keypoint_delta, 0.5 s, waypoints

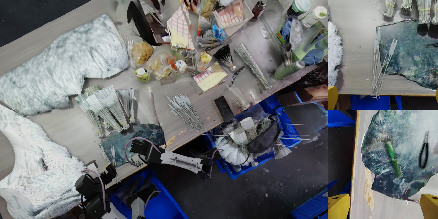R -90 1135 -106, -17 98 -10, -62 -3 79, 70. L -322 1044 -196, -23 89 38, 86 0 51, 94. Camera 1341, 0 99 11, 100 0 0

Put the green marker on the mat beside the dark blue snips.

done
